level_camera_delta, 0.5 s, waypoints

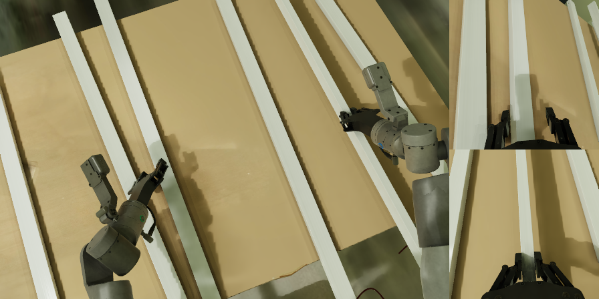R 285 931 495, -25 71 66, 93 1 36, 18. L -160 951 363, 13 56 82, 73 -61 30, 52. Camera 1008, 0 92 40, 100 0 0

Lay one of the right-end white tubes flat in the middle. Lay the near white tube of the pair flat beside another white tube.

R500500500500500500482 L460500439472494564505
